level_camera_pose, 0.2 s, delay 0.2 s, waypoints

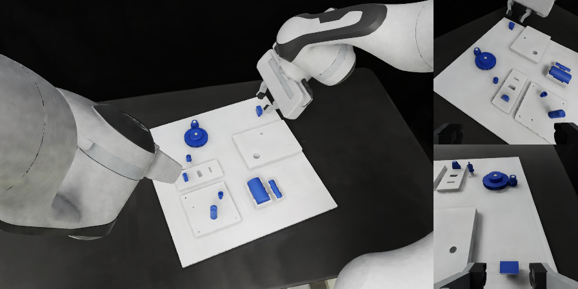R 132 738 670, -56 81 -18, -30 0 95, 38. L -127 627 416, 39 87 31, 79 -14 -60, 78. Camera 796, 0 81 58, 100 0 0
R533685418444581482470500595038 L468657354539587531579486440078

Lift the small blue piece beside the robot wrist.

R533691418446582483469500595038 L468657354539587530579486440078
